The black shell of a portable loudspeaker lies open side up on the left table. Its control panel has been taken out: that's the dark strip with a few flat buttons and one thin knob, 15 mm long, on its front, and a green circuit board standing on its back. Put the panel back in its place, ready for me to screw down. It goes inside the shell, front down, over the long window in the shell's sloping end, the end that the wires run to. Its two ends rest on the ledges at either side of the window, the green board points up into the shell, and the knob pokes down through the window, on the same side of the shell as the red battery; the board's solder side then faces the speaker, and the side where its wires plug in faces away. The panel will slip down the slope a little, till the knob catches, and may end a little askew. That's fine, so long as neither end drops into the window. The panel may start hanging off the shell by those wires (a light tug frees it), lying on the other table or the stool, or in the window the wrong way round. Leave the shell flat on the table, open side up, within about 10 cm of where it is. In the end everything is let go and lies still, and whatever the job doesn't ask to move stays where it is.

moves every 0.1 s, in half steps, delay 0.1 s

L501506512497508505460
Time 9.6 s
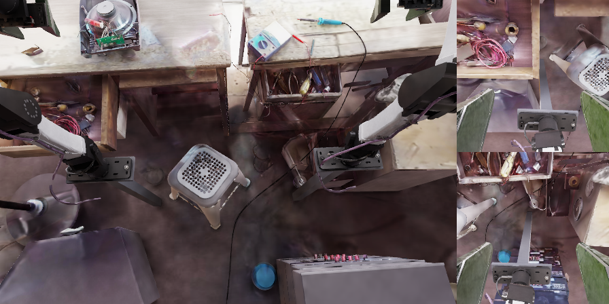C571 R601631390496588547600501507087 L379630377498589545600500506087

L500512525494518510460
L500526548488534518472
L503532567484548527495
L510538586482564534500
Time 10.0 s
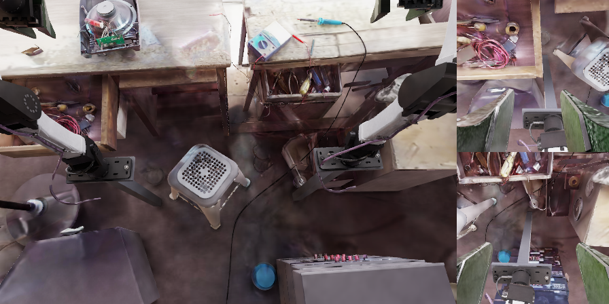C571 R601631390496588547600501507087 L380634381499592540600502497045

L512542596481574540500
L519548598480580542500
L523554597480582542500
L530558595480584542500
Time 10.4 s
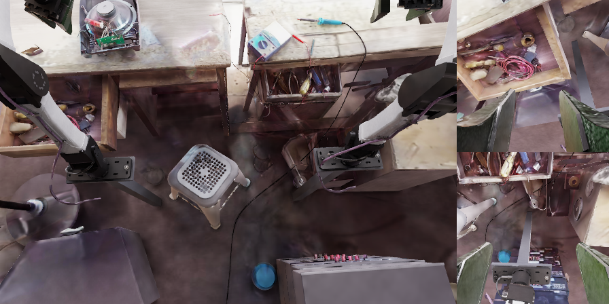C571 R601631390496588547600501507087 L384643395497596529591514461044

L536560594480586542500
L544564590478586543500
L549568587477586541500
L547574581476582537500
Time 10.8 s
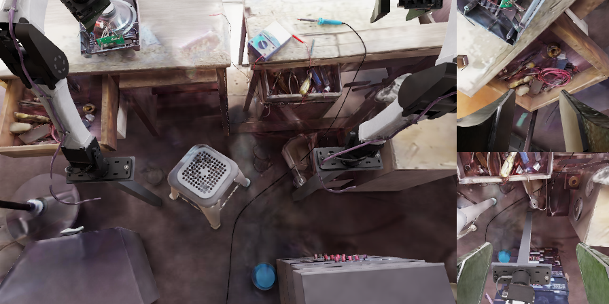C571 R601631390496588547600501507087 L392655410490598520563521425044

L542580574476576535500
L519574565480558526500
L502570555482544519500
L488552542487528514500
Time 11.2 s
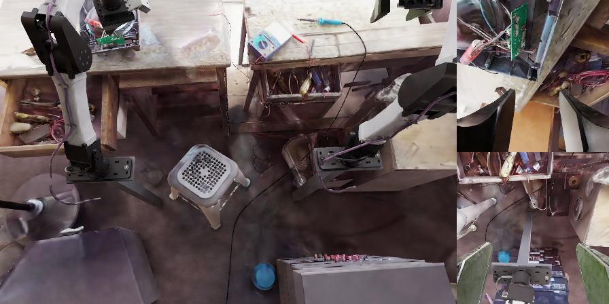C571 R601631390496588547600501507087 L399670422484598513531518406044

L485538531490520511500
L486520516492512508500
L485508508495508505500
L486502502495504505500
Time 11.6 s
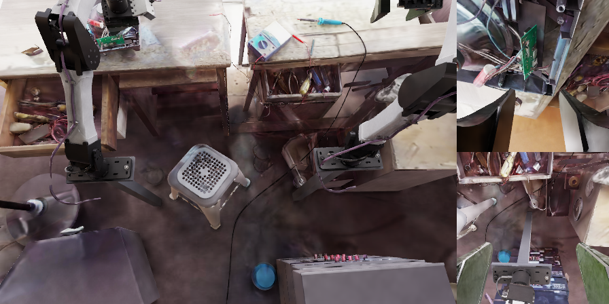C571 R601631390496588547600501507087 L399676427482598512521515403044

L485500498495502505500
L485500498495502505500
L484502496495500505500
L484502496495500505500
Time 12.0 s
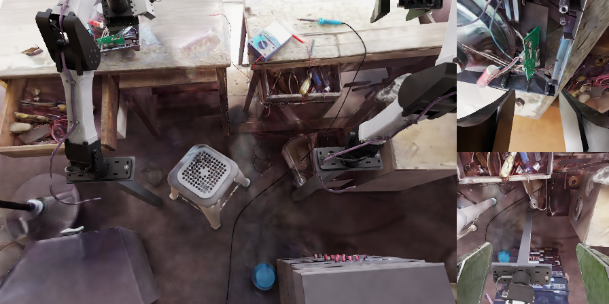C571 R601631390496588547600501507087 L399676427482598512520516403044

L484502496495500505500
L484502496495500505500
L484502496495500505500
L484502496495500505500
L486502495495500503500
L490504494495500503500
L494504491492500502500
L498504490492502502500
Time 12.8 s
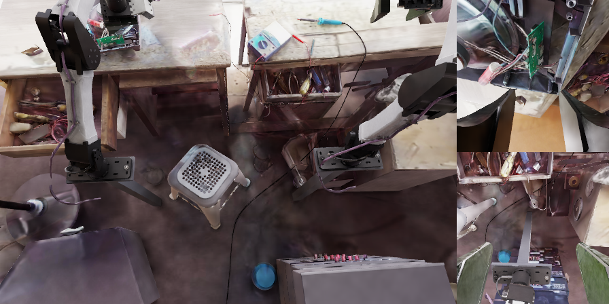C571 R601631390496588547600501507087 L398676428481597513520516403044

L499504490494502501500
L498504486494500501500
L498504486494500501500
L498504486494500501500
L498504486494500501500
L498504486494500501500
L498504486494500501500
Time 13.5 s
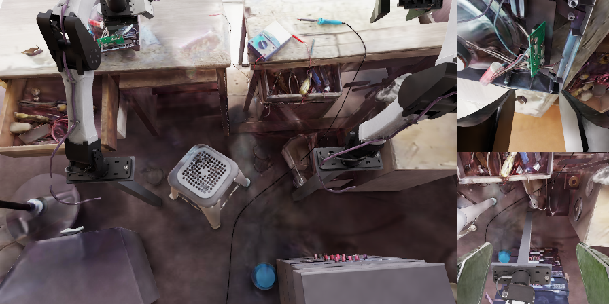C571 R601631390496588547600501507087 L398676428480597512520516403044

L499502488494500501500
L499498490
L500496492
L500496494
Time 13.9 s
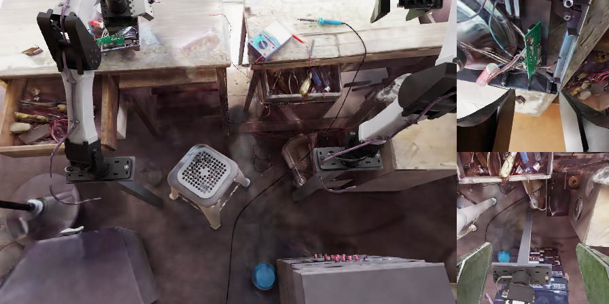C571 R601631390496588547600501507087 L397677428480597511520515403044

L500496494
L492498494501490498490
L484500496503482495490
L468502496508462490494
L457502501514446484500
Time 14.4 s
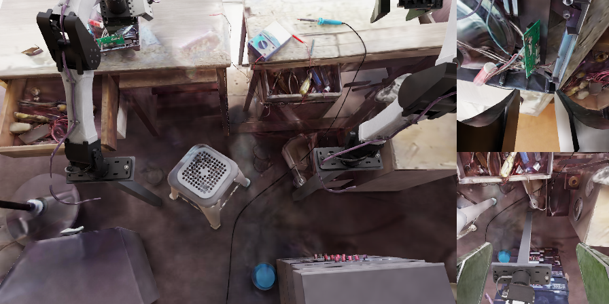C571 R601631390496588547600501507087 L396677427480597510523515404035

L447504503521428476500
L446508507526418473500
L451508510528412470500
L456502513531410467500
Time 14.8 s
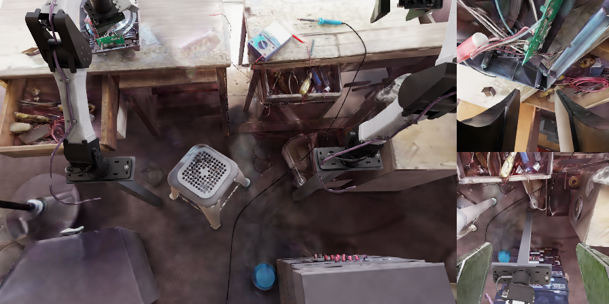C571 R601631390496588547600501507087 L384679426482598509554518418035

L459496519533408467500
L460496521535408466500
L460494521535408466500
L460492522535408466500
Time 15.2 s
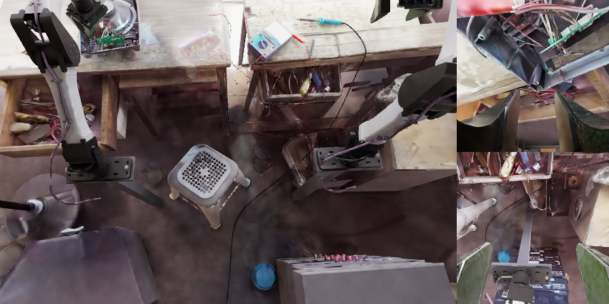C571 R601631390496588547600501507087 L374681425487598512586517451035

L461484526537408466500
L458476531539408465500
L468500537536424470500
L478520543533438475500
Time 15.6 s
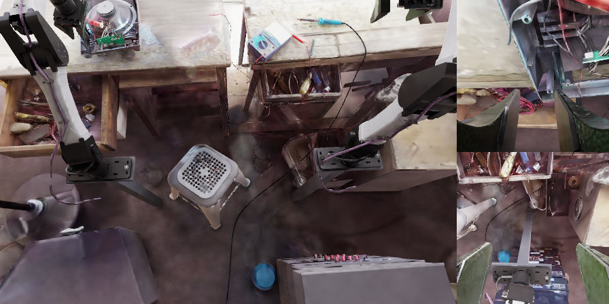C571 R601631390496588547600501507087 L364685425492598517599509495035

L497532544529462482500
L509528551526478487500
L511514553527488491500
L508508549523494494500
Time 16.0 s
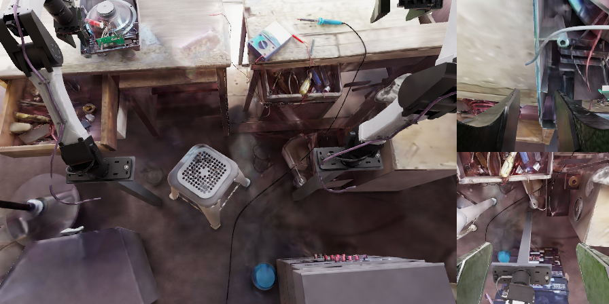C571 R601631390496588547600501507087 L361694426494598519599503516035

L510504539519496495500
L510496532517498494500
L511492528515498494500
L511488526513498495500
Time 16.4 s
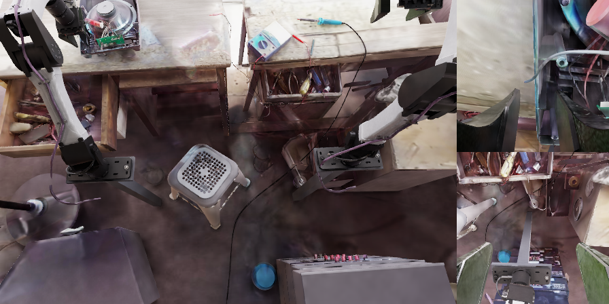C571 R601631390496588547600501507087 L361696428494597523599502517035

L512486524513498495500
L512486524513498495500
L512486524513498495500
L512486524513498495500
L512486522513498495500
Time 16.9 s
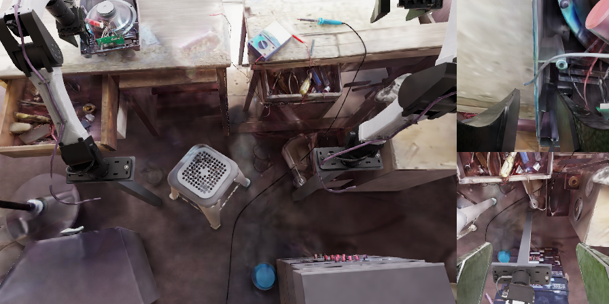C571 R601631390496588547600501507087 L360696429494597523598502517035

L512486522511498495500
L512484522511498495500
L512482524513498495500
L512482524513498495500
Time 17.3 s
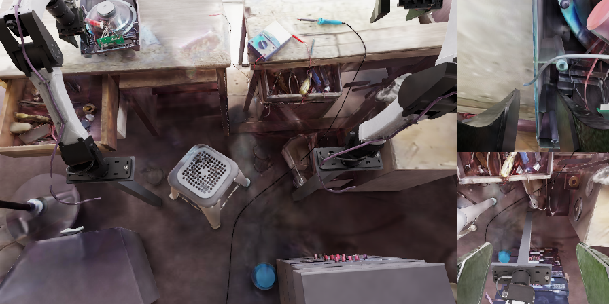C571 R601631390496588547600501507087 L361697429494597523598502517035

L512484524513498495500
L510484524513498495500
L512482524513498495500
L512482524513498495500
L512484522513498495500
L512484522513498495500
L512482524513498495500
L510480524513498495500
L510480524513500495500
L510480524513500495500
L510480524513500495500
L510480524513498495500
L506486517509500496465
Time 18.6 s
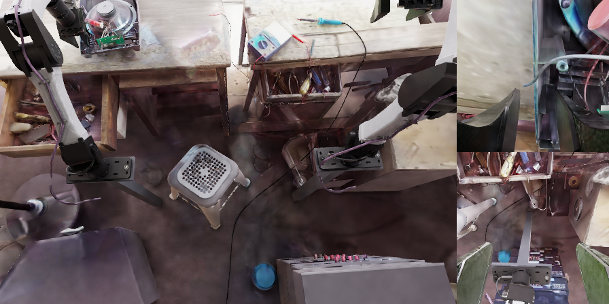C571 R601631390496588547600501507087 L361697428494597523598502518035

L502492510504500499465
L510492499504494499482
L518492489502490501494
L529494476502482501494
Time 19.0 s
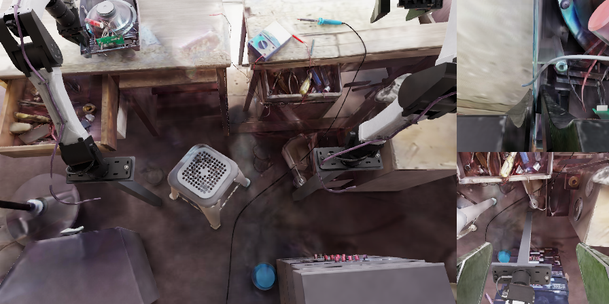C571 R601631390496588547600501507087 L361697429495597524598500521007

L539494465501474504494
L553494458499468504494
L564494451495464505495
L574494448495460505495
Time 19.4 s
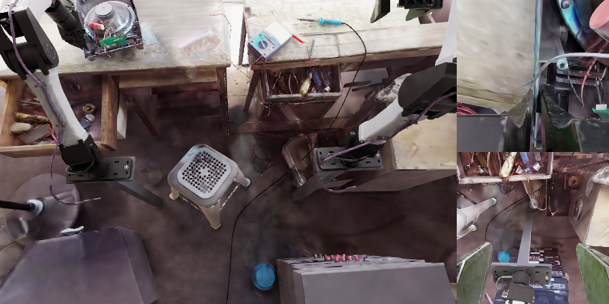C571 R601631390496588547600501507087 L365697424493597525594498534006

L579494445493456506495
L574494448493460506495
L562494453493464506494
L541492465495476505494
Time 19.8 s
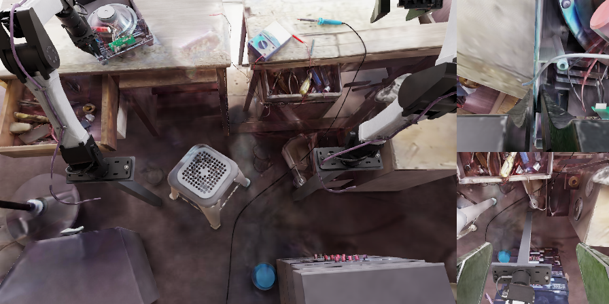C571 R601631390496588547600501507087 L375697418488597522585499553006

L524492473495486505494
L514492480495492505495
L508492482496496507495
L508492482496496507495
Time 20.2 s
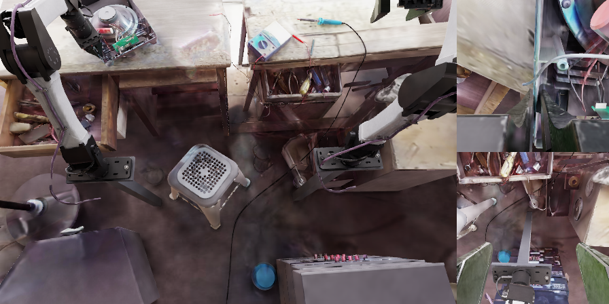C571 R601631390496588547600501507087 L378697416487597521582499558006

L508492482496496507495
L508492482496496507495
L508492482496496507495
L504492484496498507495
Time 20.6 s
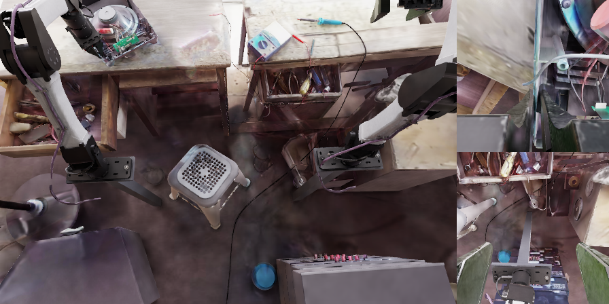C571 R601631390496588547600501507087 L379697416487597521581498559006

L500492485496500507495
L500492485494500508495
L500492485496500507495
L500492485496500507495
L500492485496500507495
L500492485496500507495
L500492485496500507495
L499492488496502507495
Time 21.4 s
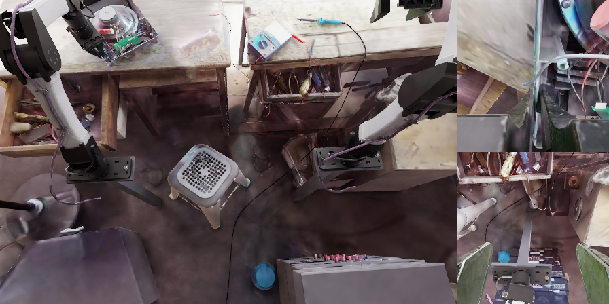C571 R601631390496588547600501507087 L380697415486597520580499560006

L495494489495502505495
L494494491495504505495
L494494491495504505495
L494494491495504505495
L494494491495504505495
L494494491495504505495
L494494491495504505495
L492494492495504505495
L494494491495504505495
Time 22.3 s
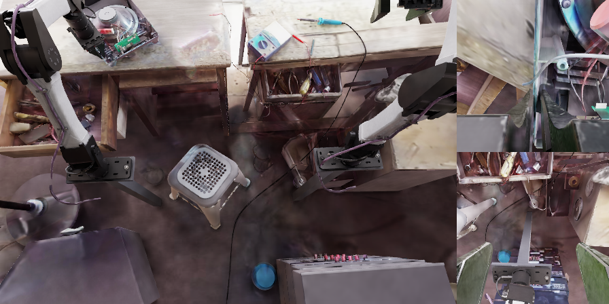C571 R601631390496588547600501507087 L380697415485597520579499561006

L494494491495504503494
L492494492495504503494
L492494492495504503494
L494496493497504503524
L497498497498502500524
L501478498500502498519
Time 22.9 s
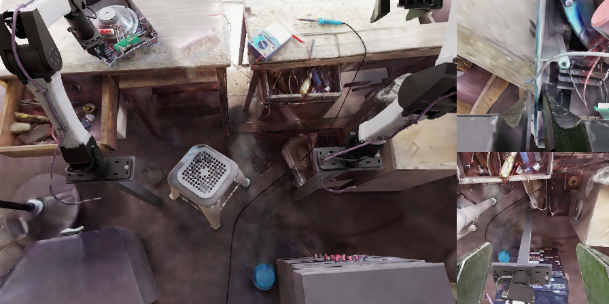C571 R601631390496588547600501507087 L380697413482597517580504560019

L508456515508500492500
L520420522508516483500
L527386526509530477500
L540384535510554466500
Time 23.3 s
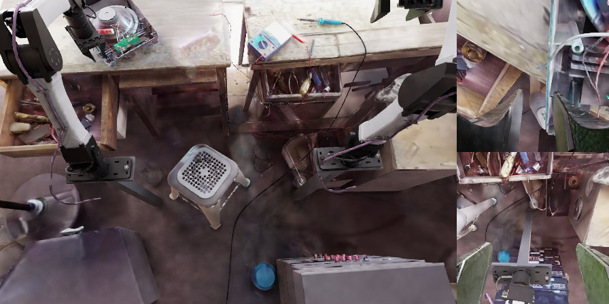C571 R601631390496588547600501507087 L379692411481597513582509557029

L553400536512572458500
L562432532510586452500
L563456529511594448500
L565480537515598447500
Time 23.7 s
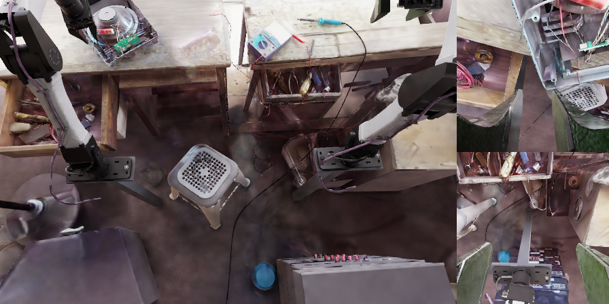C571 R601631390496588547600501507087 L383674415495598520596499527029

L565498543519598446500
L560516551525596446500
L558520557532596447500
L554524565540590446500
